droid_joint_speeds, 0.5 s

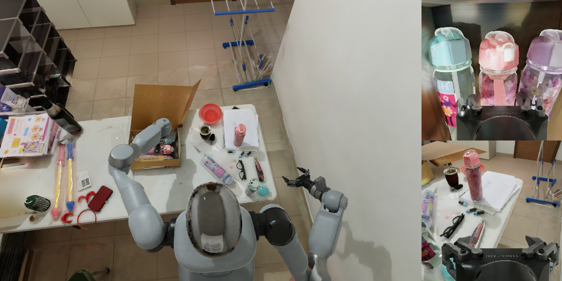R joints -109 63 84 114 14 -27 -66, 297 -448 194, 72 33 -61, 42 -91 -1, 102. L joints -12 -59 86 -58 -3 33 67, 573 338 36, 1 34 -94, -100 3 0, 71. Camera -85 7 1404, 45 -3 -89, -8 -100 -1

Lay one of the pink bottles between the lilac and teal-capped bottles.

[0.00, 0.00, 0.00, 0.00, 0.00, 0.00, 0.00, 0.00, 0.00, 0.00, 0.00, 0.00, 0.00, 0.00, 0.00, 0.30]
